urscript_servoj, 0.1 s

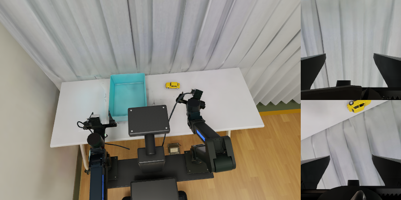R joints 4 69 18 27 10 26, 344 -252 213, 91 -12 -39, 25 92 31, 84. L joints 2 4 1 -2 2 1, 245 254 258, 100 2 -6, -2 100 2, 84. Camera -170 3 1115, 49 -2 -87, -7 -100 -1
servoj([0.0665, 1.2009, 0.3115, 0.4642, 0.1731, 0.4469]) # right
rq_move(0) # right
servoj([0.0356, 0.0758, 0.0250, -0.0274, 0.0319, 0.0168]) # left
rq_move(0) # left

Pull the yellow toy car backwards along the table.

servoj([0.0457, 1.3671, 0.4913, 0.3339, 0.1728, 0.6156]) # right
